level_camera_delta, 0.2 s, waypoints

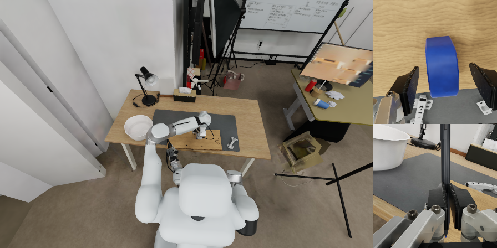R -112 1064 646, -27 13 95, 91 -28 30, 8. L 122 1095 751, -3 96 29, -100 -4 2, 56. Camera 1162, 2 79 62, 100 -2 0

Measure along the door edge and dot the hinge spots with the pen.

R500500500500500500492 L505465495500500499499
